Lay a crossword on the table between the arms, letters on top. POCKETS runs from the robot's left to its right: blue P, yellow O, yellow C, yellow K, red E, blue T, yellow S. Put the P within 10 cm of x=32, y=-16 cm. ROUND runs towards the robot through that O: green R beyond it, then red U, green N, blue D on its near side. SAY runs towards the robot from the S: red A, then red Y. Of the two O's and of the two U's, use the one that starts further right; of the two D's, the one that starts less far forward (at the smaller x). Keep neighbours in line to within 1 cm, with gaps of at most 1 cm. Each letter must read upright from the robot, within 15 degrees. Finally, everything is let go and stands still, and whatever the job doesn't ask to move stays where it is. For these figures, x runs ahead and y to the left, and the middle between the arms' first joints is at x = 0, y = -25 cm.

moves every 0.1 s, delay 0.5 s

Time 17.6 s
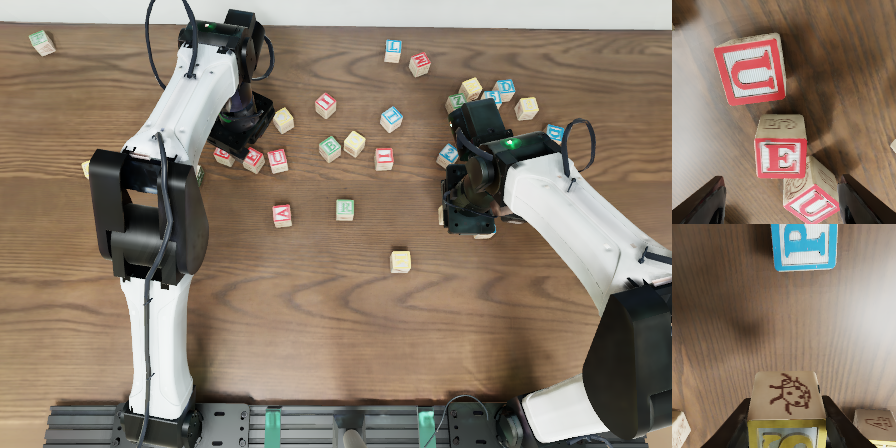C571 R551681318497599511501511401030 L465682351499600497548503588054

L502499500
L502499500
L502498500
L501498501
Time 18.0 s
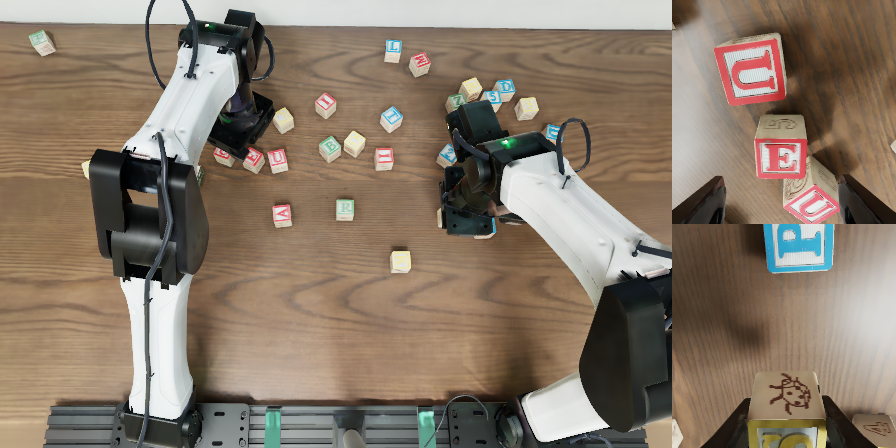C571 R551683318497600509501509400030 L465683351499600497548503588054

L501498501
L501498501
L501498501
L501498501
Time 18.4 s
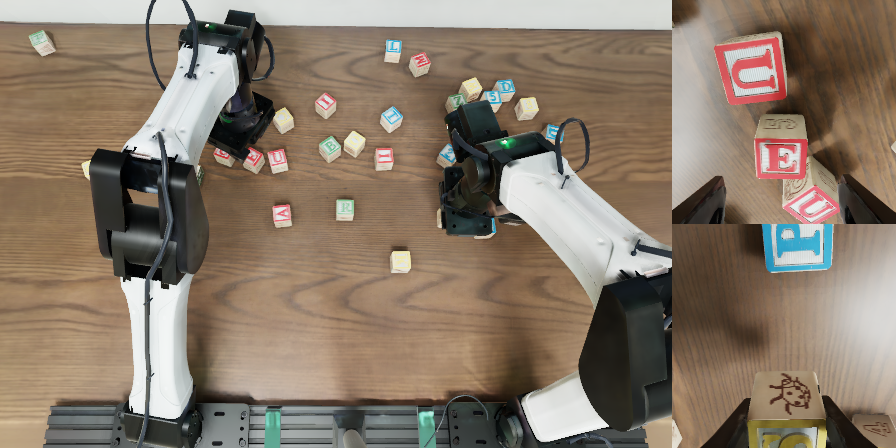C571 R551683318497600509501509400030 L465683351499600497547503588054

L501498501
L501498501
L501498501
L501498501
R502510501498501498490 L501500500
R504520502496501496490 L500503500
R504525502495501496490 L500506499
R504523503496501496490 L499508498499501501500
R504515503498501497490 L499509497
R504511504 L498510497
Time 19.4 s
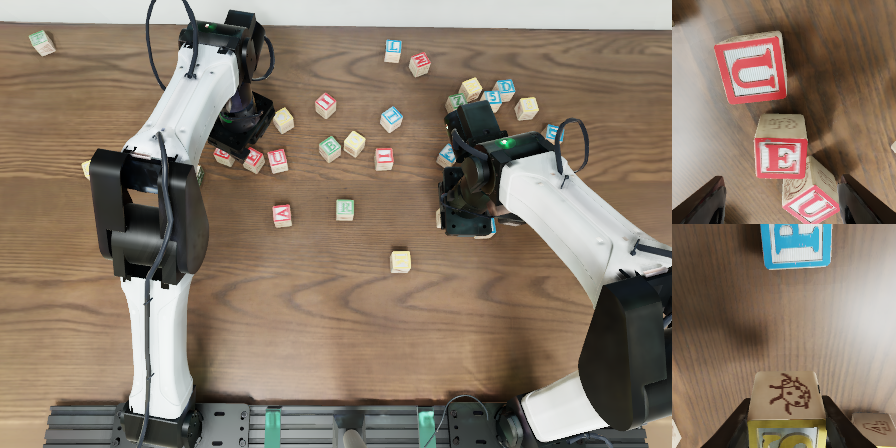C571 R551683317497600508500508400030 L465683351499600497547503588054

R504506504500500497490 L498511496
R504506502 L497511496
R504505501499500497490 L498515497500502501500
R504505501 L498519498
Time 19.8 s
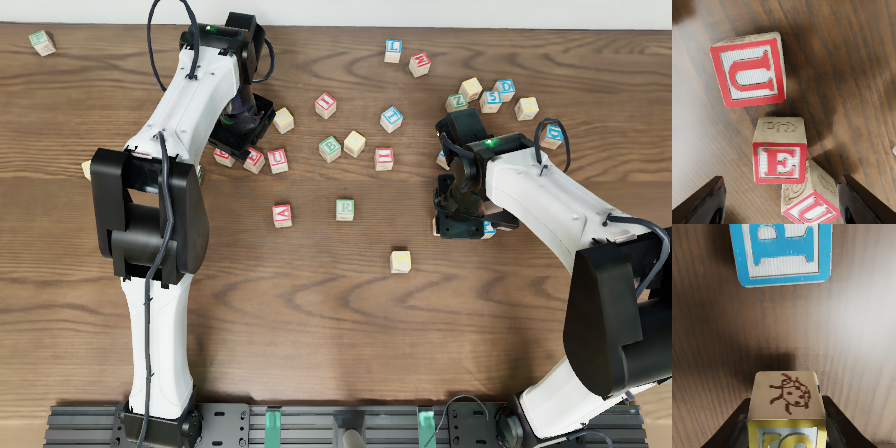C571 R551692316499600500500500400030 L465684351499600497547503588054

R504506501499500497490 L498517497
R505508499498500497490 L498513497
R504503501500500497514 L498509498500502501472
R503499503502500498511 L498506497500502501472
